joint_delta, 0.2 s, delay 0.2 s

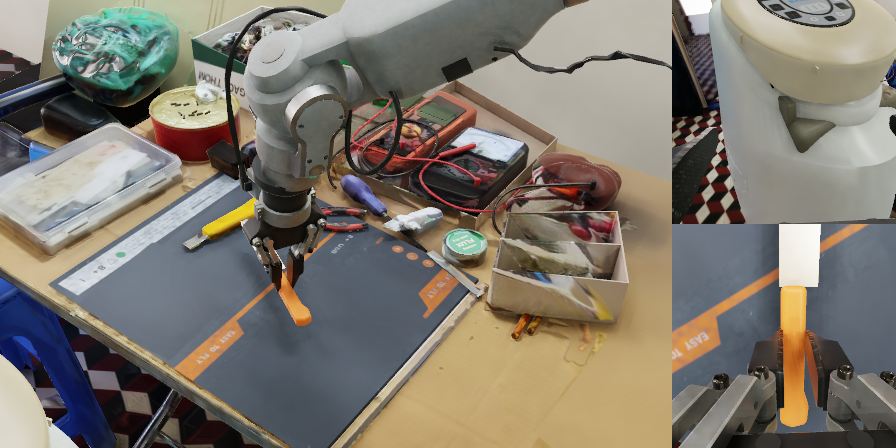R joints -159 -47 100 74 163 -17 59, 570 -290 51, 10 -7 -99, -56 -83 1, 17. L joints 101 -65 -28 -127 -19 8 -8, 419 221 179, 95 -12 -29, -13 -99 -2, 100. Camera 153 288 712, 40 -67 -63, -86 -52 0

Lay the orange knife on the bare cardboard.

R501513530517496494528483
